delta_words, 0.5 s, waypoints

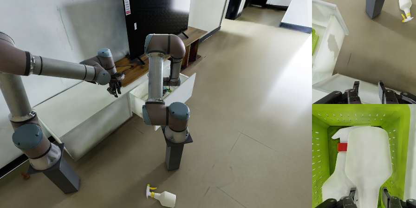R 47 1066 1242, 11 99 13, -76 0 65, 47. L -269 773 899, 10 99 -5, -41 -1 -91, 36. Camera 1314, 0 69 72, 100 0 0

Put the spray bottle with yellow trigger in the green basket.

R up 35 away 1 tipaway 0 open 1 L right 0 close 1
